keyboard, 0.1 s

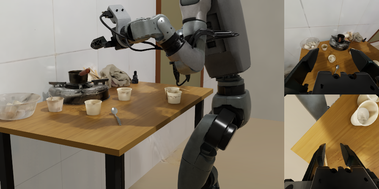R 164 279 1473, 9 96 -28, -94 -1 -34, 38. L -106 100 1095, -62 28 73, 75 -6 66, 82. Camera 334, 0 23 97, 100 0 0

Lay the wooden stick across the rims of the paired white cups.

R> d4 f1 w8 q1 x14
